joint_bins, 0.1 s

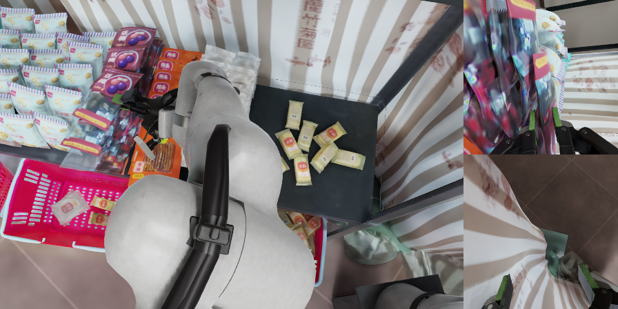R joints -8 -52 -25 -153 -8 128 -27, 346 -506 813, 46 1 -89, 4 -100 1, 88. L joints 120 -44 -139 -119 70 127 122, 610 306 537, 47 85 -24, 11 21 97, 24. Camera 154 87 1320, 33 -5 -94, -15 -99 0

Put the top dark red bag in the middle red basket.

128 128 128 128 128 128 128 255 127 129 129 128 127 128 129 0
